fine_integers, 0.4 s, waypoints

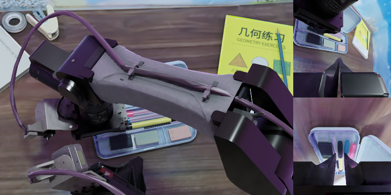R 238 18 29, -1 -1 -100, 98 18 -2, 17. L 146 -11 105, 93 -17 -33, 14 -67 73, 0. Camera 1 11 699, 41 -7 -91, -4 -100 6
23825,1849,2945,-20058,-24089,238,1685,14551,-1122,10473,20389,7493,13188,0

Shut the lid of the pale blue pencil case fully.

24035,1850,6117,-20061,-24040,216,1738,14564,-1102,10477,20381,7485,13215,0
